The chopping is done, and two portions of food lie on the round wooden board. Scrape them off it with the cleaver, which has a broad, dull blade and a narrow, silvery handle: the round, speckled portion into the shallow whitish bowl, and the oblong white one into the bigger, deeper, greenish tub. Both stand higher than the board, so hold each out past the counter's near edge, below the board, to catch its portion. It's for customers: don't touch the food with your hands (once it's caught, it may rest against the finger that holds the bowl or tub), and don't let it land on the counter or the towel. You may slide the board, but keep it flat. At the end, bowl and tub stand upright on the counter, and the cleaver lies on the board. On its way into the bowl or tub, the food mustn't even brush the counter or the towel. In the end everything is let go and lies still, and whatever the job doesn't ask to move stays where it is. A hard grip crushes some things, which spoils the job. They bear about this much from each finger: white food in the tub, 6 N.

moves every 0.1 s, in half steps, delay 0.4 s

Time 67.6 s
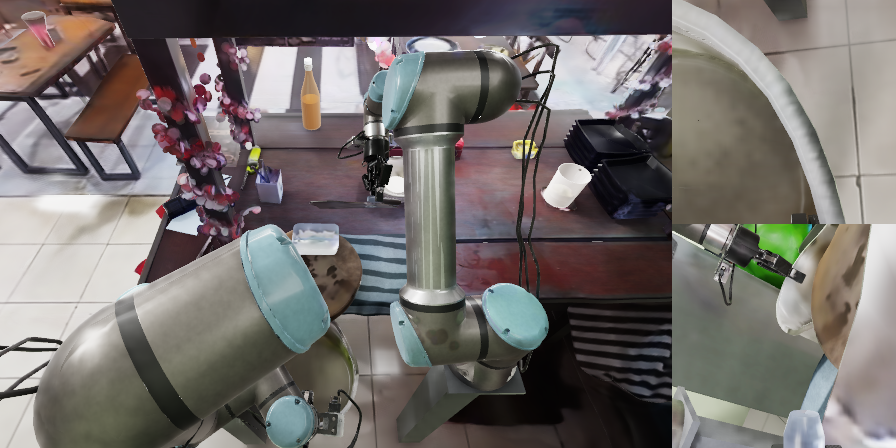C550 R530682422498548412459580544020 L484738294502599517491517402003

hold
hold
hold
hold
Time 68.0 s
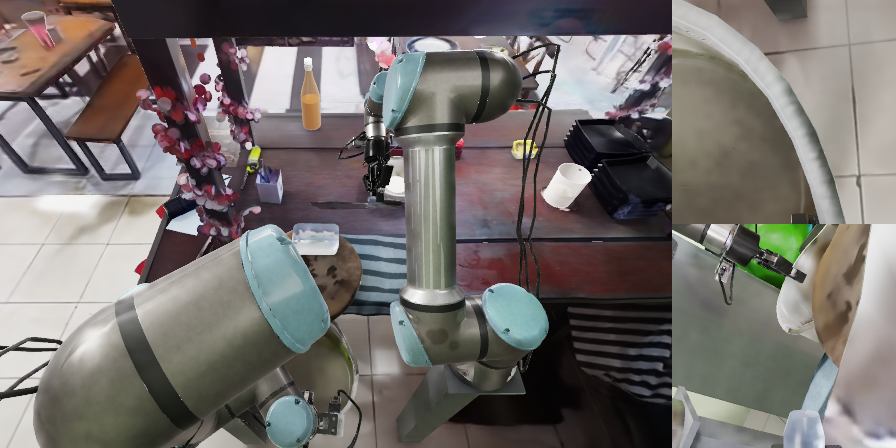C550 R531682422498548412459580544020 L484738294502599517491517402003

R490504503498498500490
R483508506496498499490
R461520513490496499490
R442532518486496500490
R422542522482496500490
R409548526480496501490
R401552527478494501490
R397554527476494499490
R409550516478494499490
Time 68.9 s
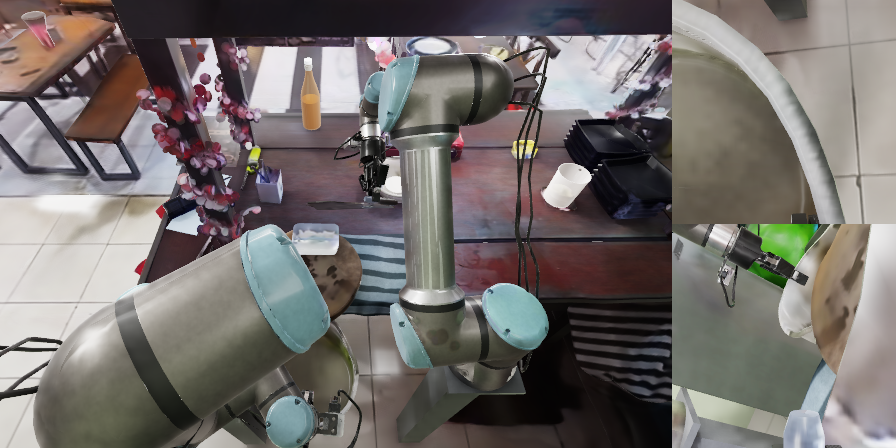C550 R527684423500545411459581541020 L484738294502599517491517402003

R422544504482496498490
R448534485488498500490
R468526468492498499490
R482518456
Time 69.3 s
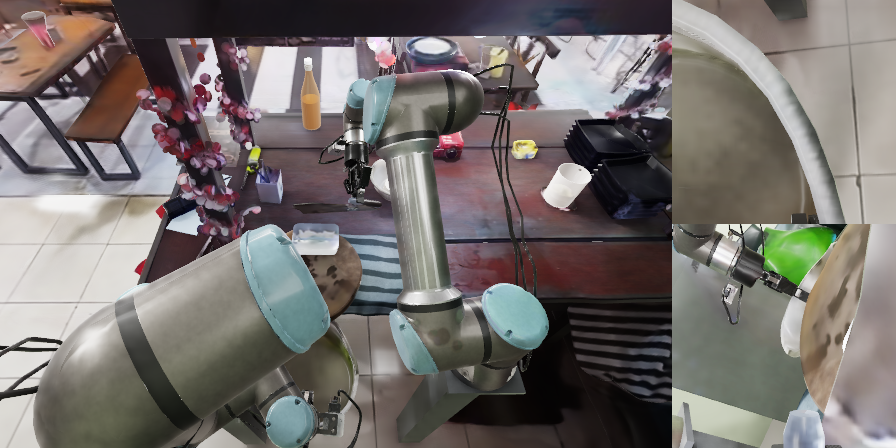C550 R516689426502537407458584533020 L484738294502599517491517402003

R491514449
R497510442
R500506437
R502504433
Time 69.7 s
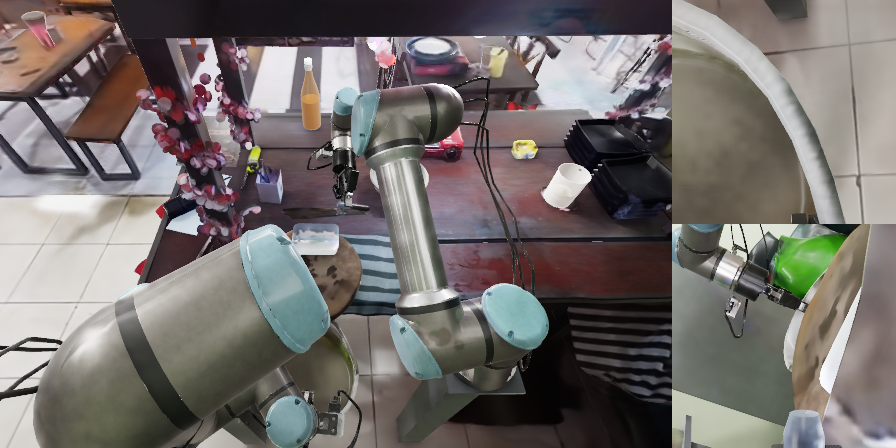C550 R509693426503532405458586527020 L484738294502599517491517402003

R501502429
R501502427500498500490
R501500427
R501500425
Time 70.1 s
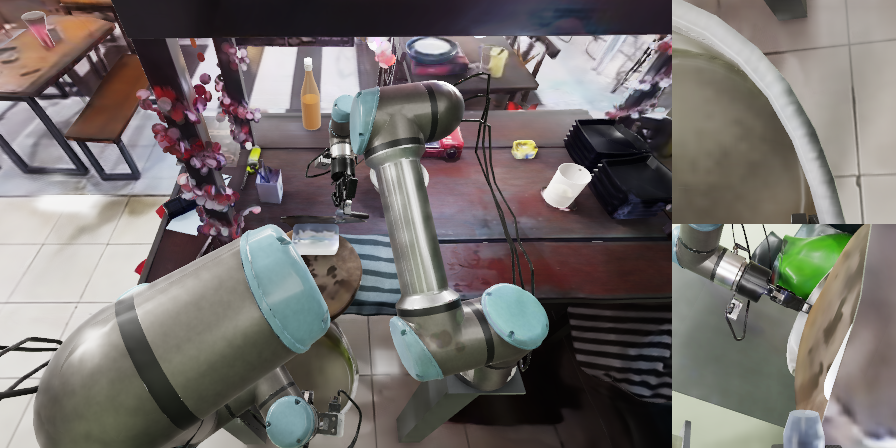C550 R508695419504531405458587526020 L484738294502599517491517402003

R503500425500496500490
R503500425
R503502425
R503502425
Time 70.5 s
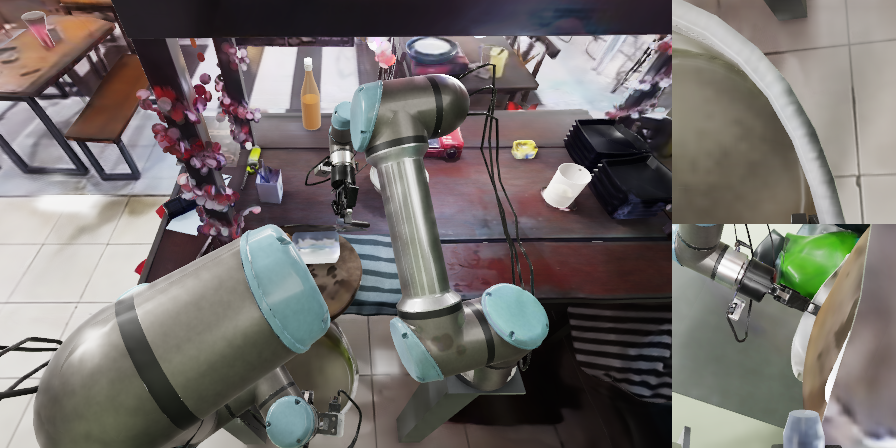C550 R508695411504531405457587526020 L484738294502599517491517402003

R503502425
R503500425500498500490
R503500425
R501500425
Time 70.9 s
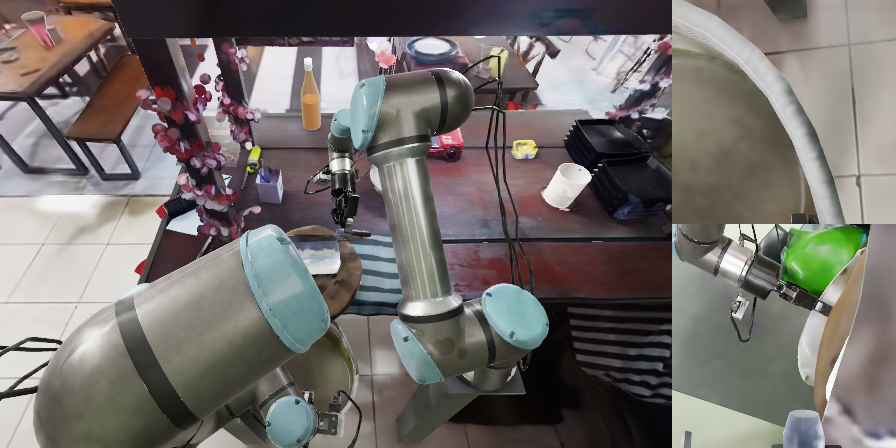C550 R509695402506531405457587526020 L484738294502599517491517402003

R501500425500496500490
R501500425
R503502425
R503502425
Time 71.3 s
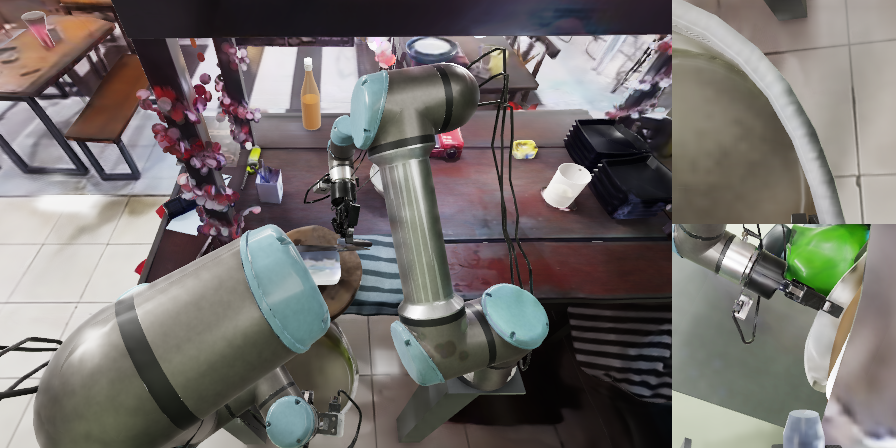C550 R509695393506531405457586526020 L484738294502599517491517402003

R503502425
R503500425500498500490
R503500427
R503500427500496500490
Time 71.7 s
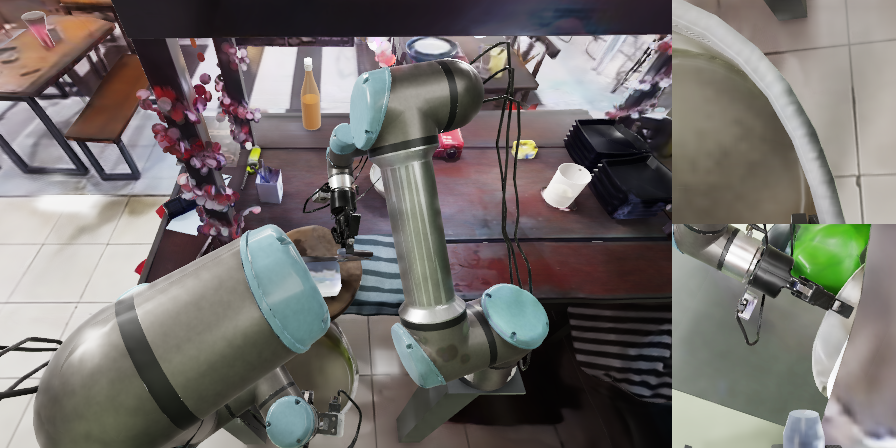C550 R509695385508531405456586525020 L484738294502599517491517402003

R501500429
R501500431
R502500433
R502500435
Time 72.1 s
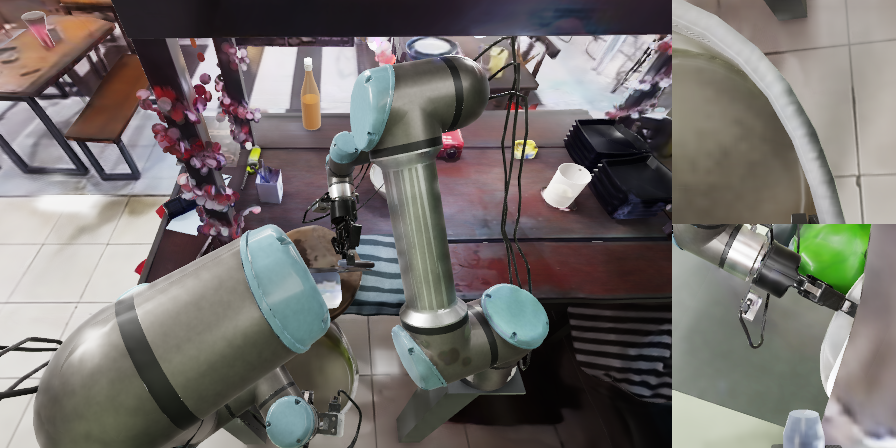C550 R510695376508531405456586525020 L484738294502599517491517402003

R502500437498498500490
R502502437
R502502439500496500490
R501502441
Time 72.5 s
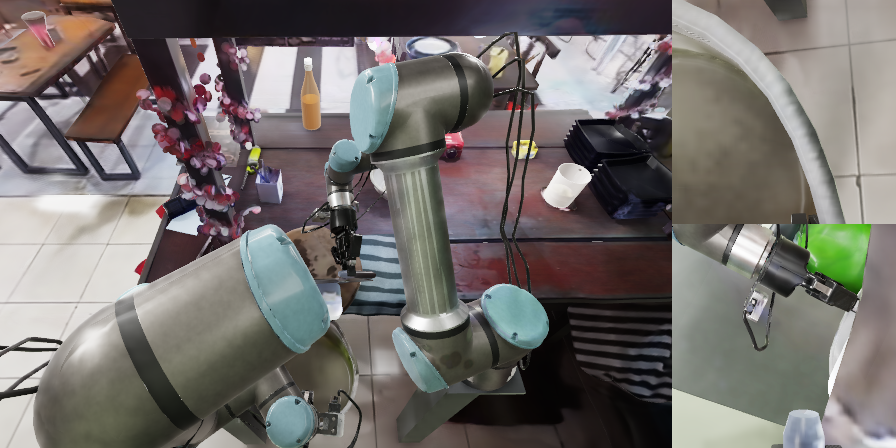C550 R510695368510531406456586524020 L484738294502599517491517402003

R501500443
R500500454
R501500462
R501500474
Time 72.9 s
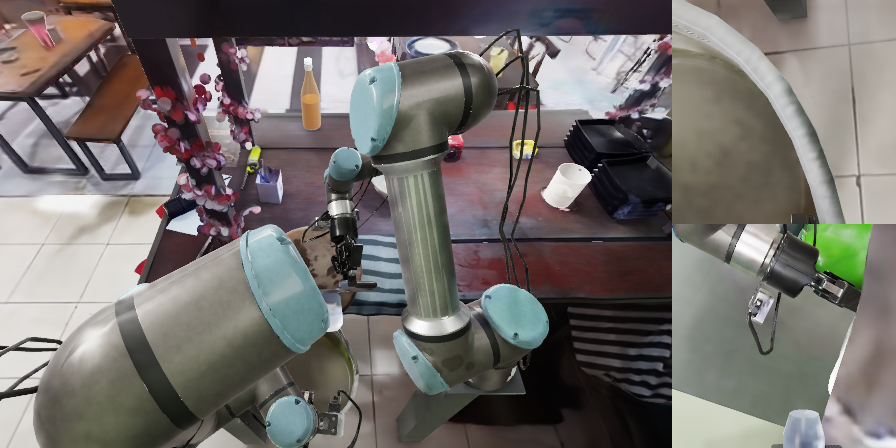C550 R510695361510531406455586523020 L484738294502599517491517402003

R500500484
R499500490
R499500494
hold
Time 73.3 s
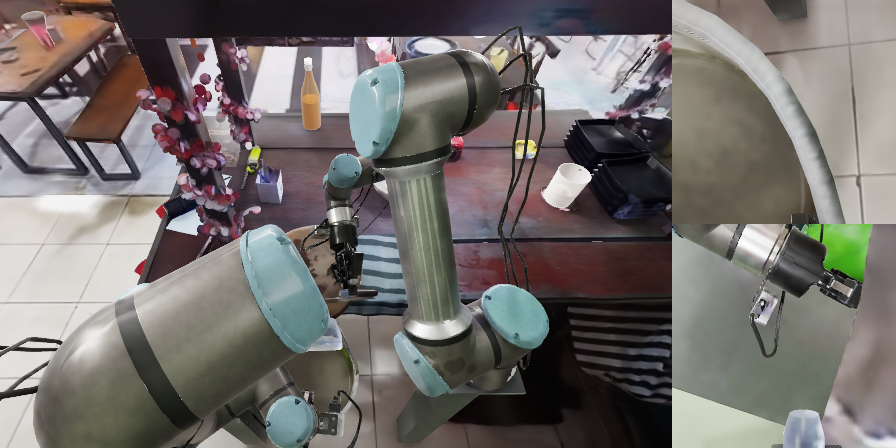C550 R510695355511531406455586523020 L484738294502599517491517402004

hold
hold
hold
hold
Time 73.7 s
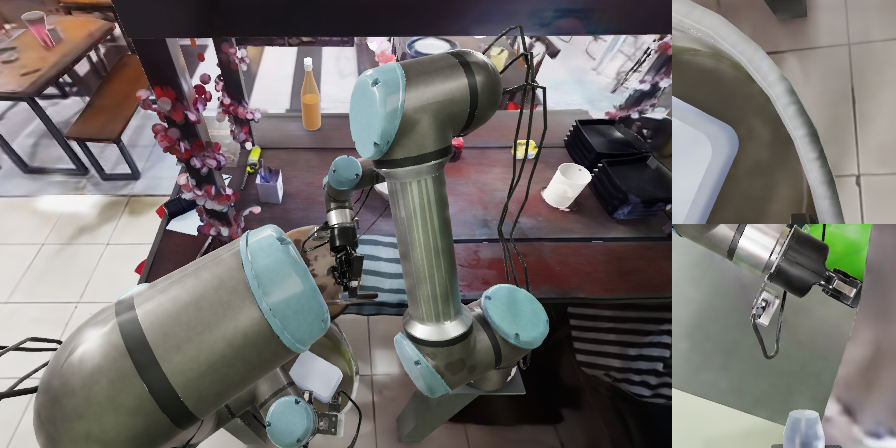C550 R510695353511532406455586523020 L484738294502599517491517402004

hold
R497502508506500501490
R496504517514498502490
R491508537535498506490
R487512554555498507490
R481514573574496511490
R479516585586496511490
R476516594593496514490
R474516600597496514490
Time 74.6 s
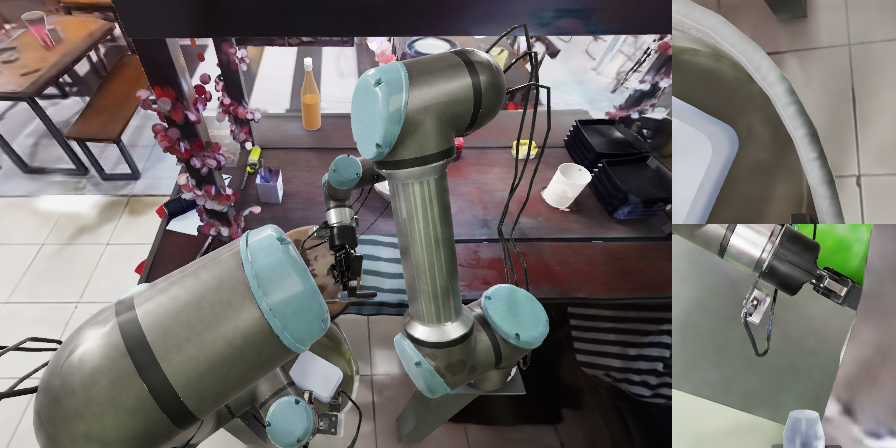C550 R510695355511537408454584528020 L484738294502599517491517402004

R473514602599496516490
R473514604599496516490
R473512604599496516490
R473512604599496516490
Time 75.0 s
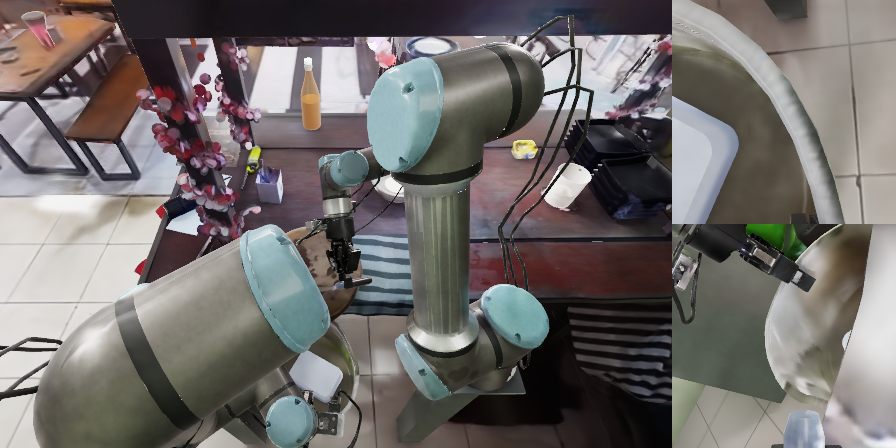C550 R507698364510566425450568553020 L484738294502599517491517402004

R474512596590498513490
R477514586582498512490
R482522565562498508490
R487528544543500507490
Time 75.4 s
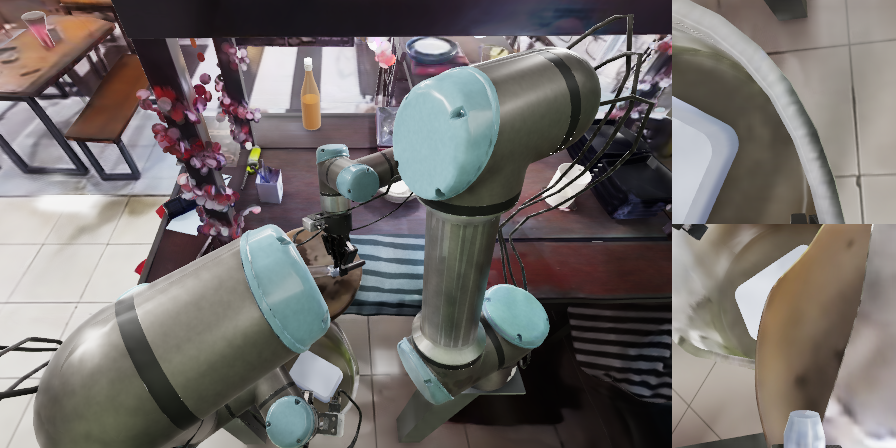C550 R504700376506591458445538575020 L484738294502599517491517402004

R493536527525500505490
R498542514512500502490
R501544506506500501490
R501546504
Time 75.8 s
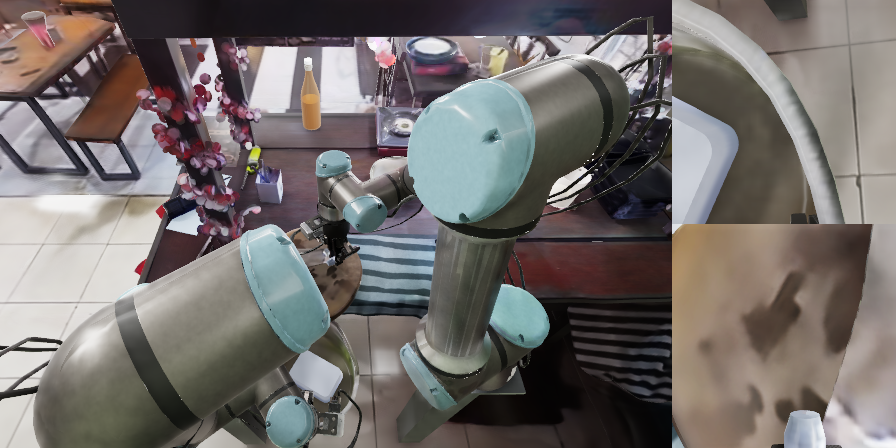C550 R501702387502600491443508582020 L484738294502599517491517402004

R502538502
R502532502
R502522500500500500526
R502514500500500500526
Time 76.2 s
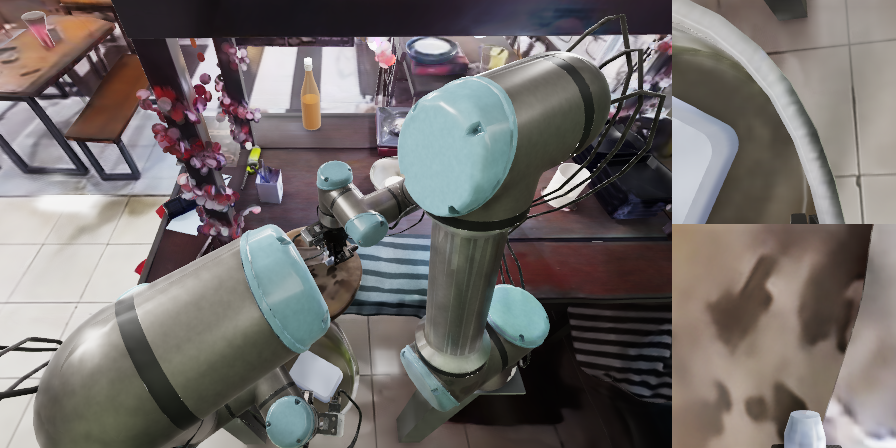C550 R501707389500600499443501582020 L484738294502599517491517402004

R500508500500500500526
R500504502500500500526
R500504502500500500523
R500502500500500498508
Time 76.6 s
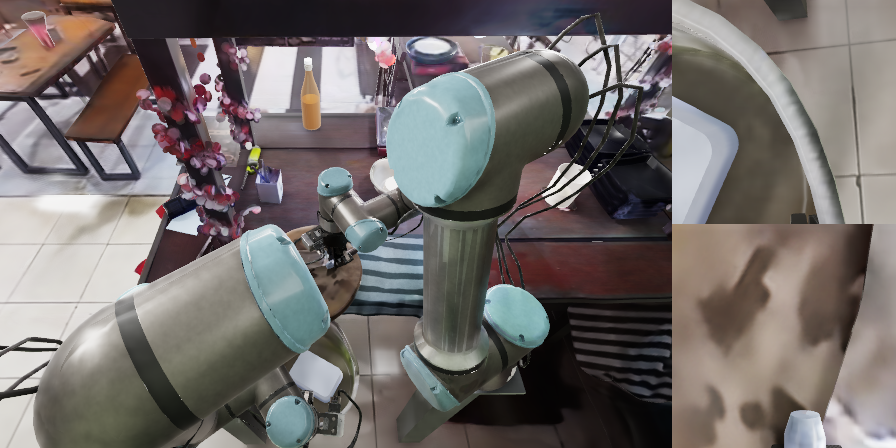C550 R501711389500600500443500582020 L484738294502599517491517402004

R500502502
hold
hold
hold
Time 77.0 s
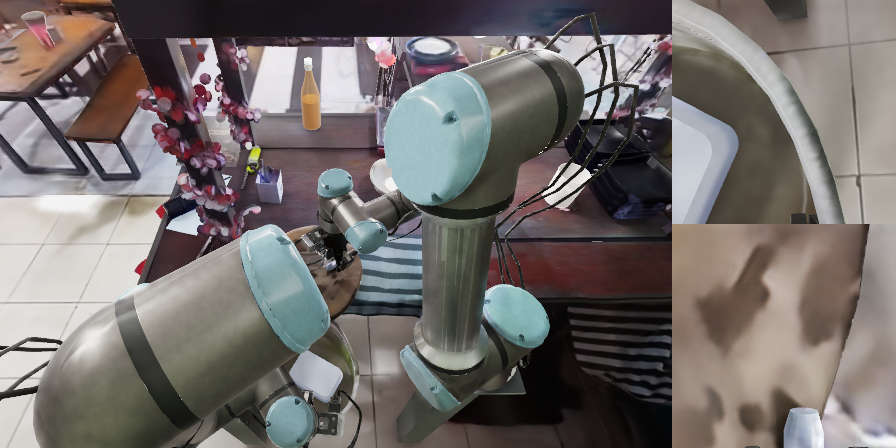C550 R501711389500600500443500582046 L484738294502599517491517402004

hold
hold
hold
hold
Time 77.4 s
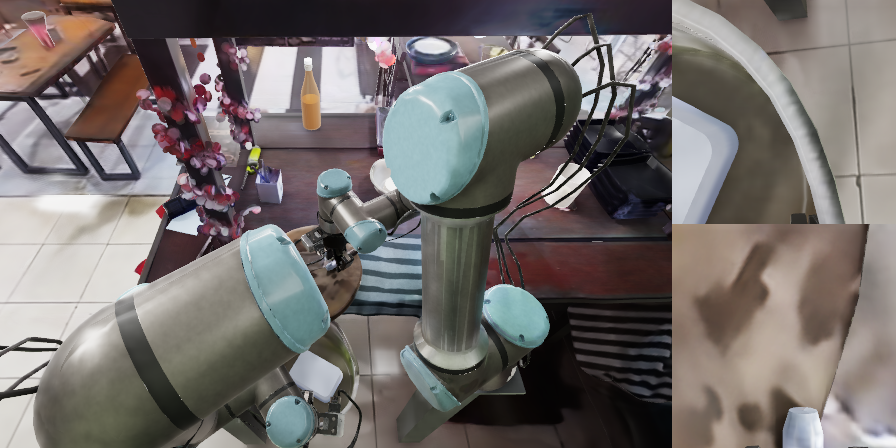C550 R501712389501600499443501582046 L484738294502599517491517402004

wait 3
R500486498 L501500490
R500472498 L499500480
R502438498 L500500456502502500497
R500406500 L499500432
R525390503 L501500411504502499497
R551384506 L501500397506502499497
R602400511 L504462409
R645418516 L508426424
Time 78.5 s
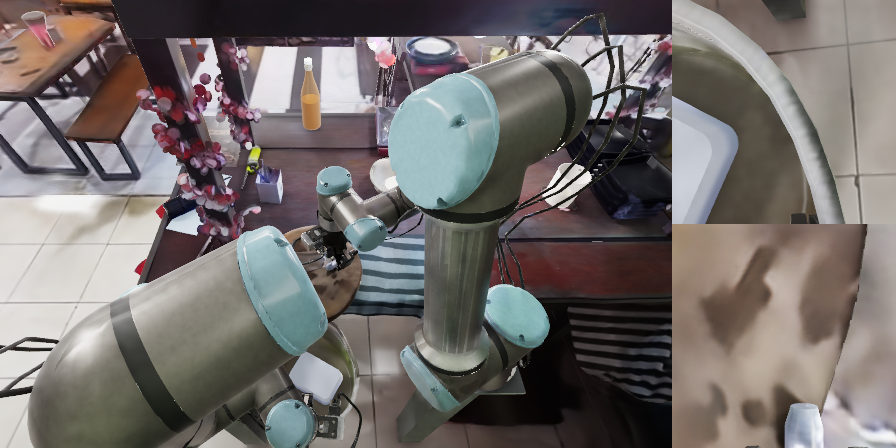C550 R501708389501600499443501582046 L484738292502599517491517402004

R680436517 L516372450
R700446519 L520332469
R710452518 L524304485
R714456517 L526288495
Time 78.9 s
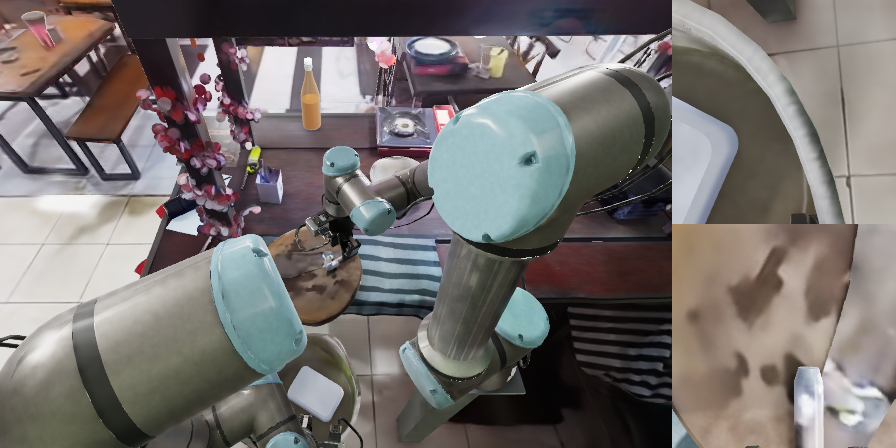C550 R506695390501600500443501582046 L484737281502598519490519402004

R716456517 L527280503
R718458516 L527276505
R718458516 L525290523
R718458516 L523306541
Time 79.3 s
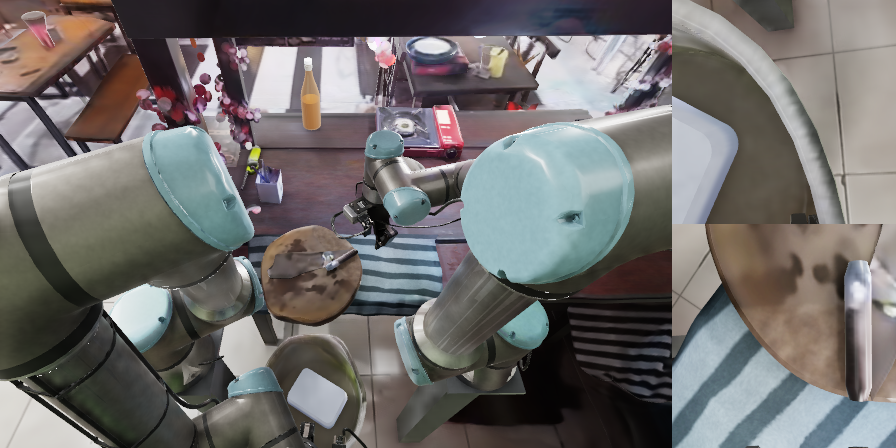C550 R529688393500600500443501582046 L486719276502598519490520402004

R718456516 L522344580
R718456516 L519378615
R716456519 L518420655
R712456519 L516450686
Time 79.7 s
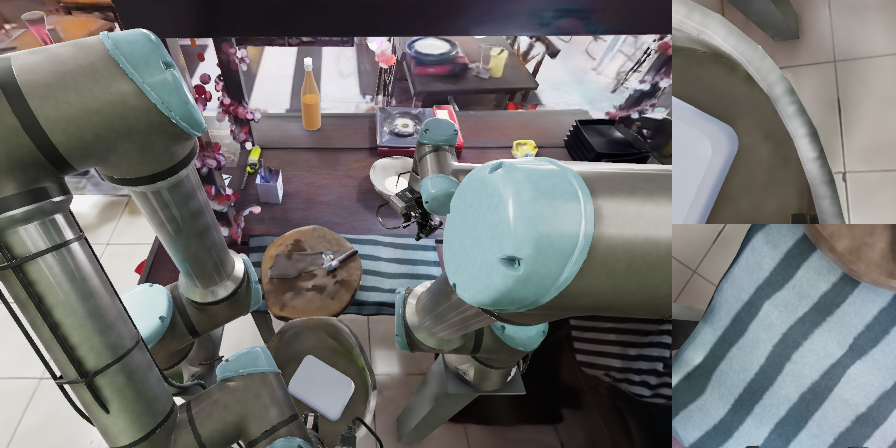C550 R555682396501600500443501582046 L490694276502598519490520402004

R677462514 L514472706
R642470510 L512484718
R596480506 L511490724
R559488503 L511494726
